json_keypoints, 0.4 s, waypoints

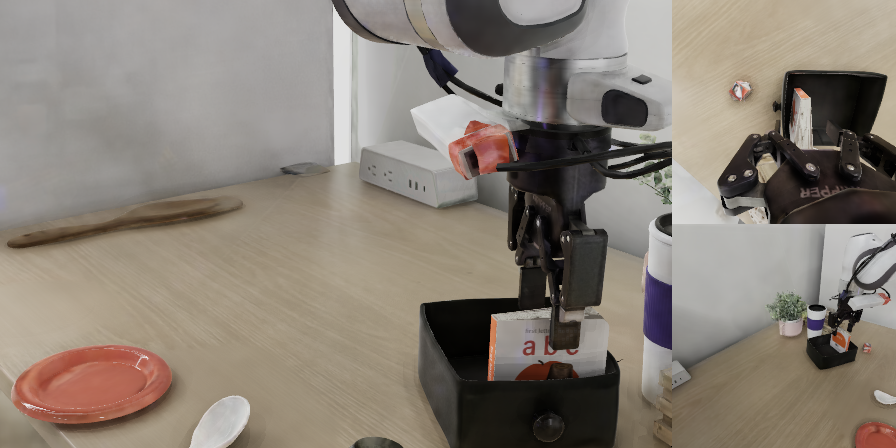R 678 -84 102, 0 0 -100, 50 87 0, 72. Camera 103 -537 426, 59 74 -32, 78 -62 0
{"arm": {"points": [678.7, -83.5, 221.8, 655.4, -123.4, 102.0, 701.2, -44.0, 101.7]}}

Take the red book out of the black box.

{"arm": {"points": [681.2, -85.6, 217.6, 671.6, -102.2, 97.6, 689.7, -69.3, 97.5]}}
